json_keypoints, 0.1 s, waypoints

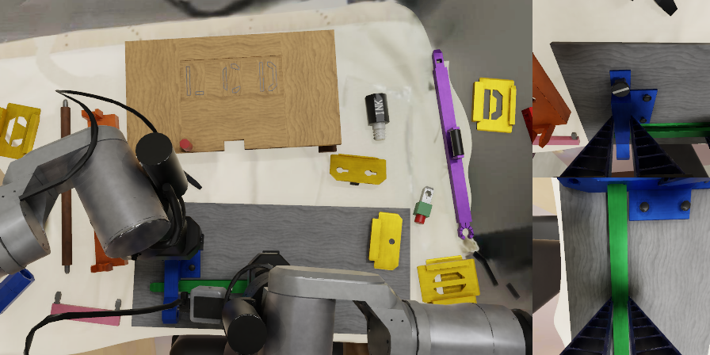R 207 -10 10, 0 18 -98, 100 0 0, 19. L 255 127 12, -25 -5 -97, 1 -100 5, 21. Camera 304 1 749, 10 -3 -100, 0 -100 3
{"right": {"points": [207.4, -31.8, 128.1, 187.7, -10.2, 10.1, 226.7, -10.1, 10.0]}, "left": {"points": [285.2, 132.9, 128.3, 254.8, 106.4, 13.4, 254.4, 147.4, 11.4]}}

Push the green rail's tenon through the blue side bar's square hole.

{"right": {"points": [207.4, -30.2, 128.1, 189.8, -7.6, 10.2, 224.7, -7.5, 10.2]}, "left": {"points": [285.9, 134.4, 128.2, 255.8, 102.0, 13.4, 255.1, 155.5, 11.1]}}
